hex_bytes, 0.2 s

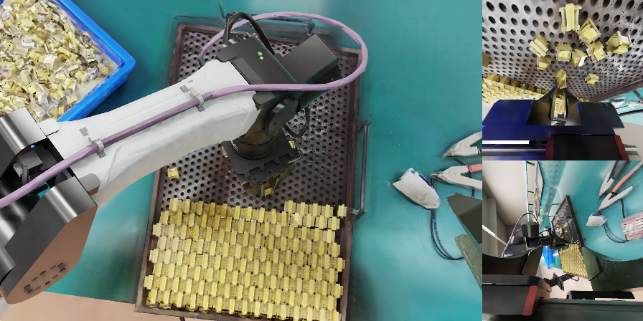R 246 594 111, -24 41 88, 37 88 -31, 87. L 32 731 191, 0 100 -2, 90 1 43, 16. Camera 751, 0 96 29, 100 0 0

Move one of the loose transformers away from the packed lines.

80080080080080080000080B80A7B27E6808800FFF
